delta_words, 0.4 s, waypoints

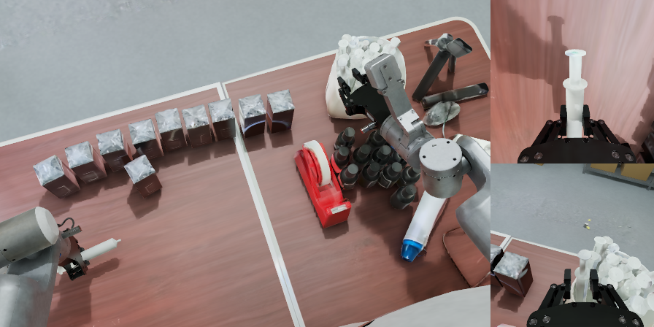R 194 834 451, -40 41 82, 86 -15 49, 24. L -306 949 144, 1 100 4, -43 -3 90, 18. Camera 1012, 0 94 33, 100 0 0

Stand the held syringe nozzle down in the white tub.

R left 24 up 17 near 31 tipnear 2 ccw 3 tipleft 4 open 8 L right 32 up 41 away 18 tipaway 10 cw 24 tipright 2 close 14
